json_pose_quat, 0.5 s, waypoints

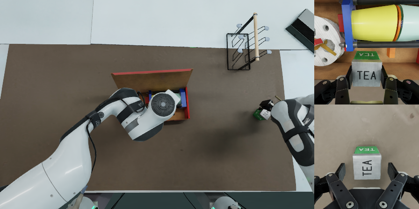R 539 -585 63, -2 0 -100, -66 -75 1, 80. L 522 -12 97, -1 2 -100, 7 -100 -2, 51. Camera 458 11 882, 15 -2 -99, 1 -100 2
{"right": {"position": [0.539, -0.585, 0.063], "rotation": [0.004, 0.936, -0.353, -0.007], "gripper": 0.080}, "left": {"position": [0.522, -0.012, 0.097], "rotation": [0.008, -0.999, -0.033, 0.002], "gripper": 0.051}}

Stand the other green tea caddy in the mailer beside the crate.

{"right": {"position": [0.538, -0.584, 0.061], "rotation": [0.002, 0.936, -0.351, 0.000], "gripper": 0.041}, "left": {"position": [0.529, -0.023, 0.069], "rotation": [-0.001, -0.999, -0.037, 0.000], "gripper": 0.010}}
